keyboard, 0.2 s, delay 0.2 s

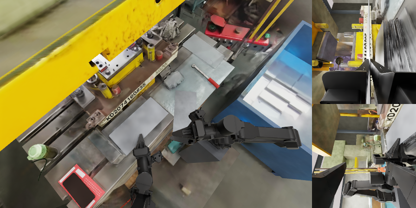R 66 576 100, -99 0 -12, 0 100 0, 84. L -69 701 119, -14 0 99, 0 100 0, 1. Camera 821, 0 93 37, 100 0 0

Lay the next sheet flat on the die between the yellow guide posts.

R> z2 L> a1 w1 x1
